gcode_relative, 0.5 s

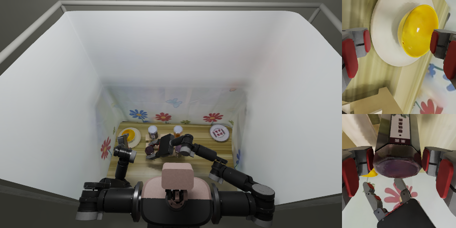R 378 201 127, 6 67 -74, -100 10 1, 87. L 475 398 82, 52 12 -84, 82 18 54, 106. Camera -84 18 1314, 57 2 -82, 2 -100 0

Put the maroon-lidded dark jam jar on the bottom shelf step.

T1 G91 G1 X0.0 Y-11.1 Z46.7 A0.3 B-0.1 C0.1 S106.0
